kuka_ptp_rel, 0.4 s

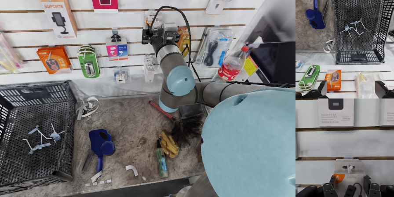R joints 91 -79 128 -223 -88 180, 614 -157 562, 99 4 -10, 4 -100 -1, 53. L joints 72 -125 111 -103 -81 -16, 380 363 623, 49 1 -87, 0 100 0, 88. Camera 59 -2 930, 52 -16 -84, -16 -98 9

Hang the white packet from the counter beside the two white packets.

R: PTP_REL {A1 0.04, A2 0.09, A3 -0.01, A4 -0.07, A5 0.00, A6 0.04}
R: GRIP(77.9)
